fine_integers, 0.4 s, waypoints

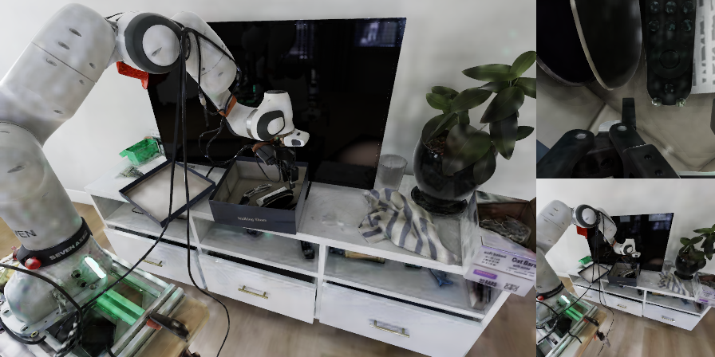R 627 -255 90, 0 -9 -100, 60 79 -7, 51. Camera -148 -642 714, 70 43 -57, 49 -87 -6
62653,-25537,8993,9880,29438,-1345,5121

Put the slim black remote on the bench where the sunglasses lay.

63742,-25228,4773,9247,29483,-999,5158
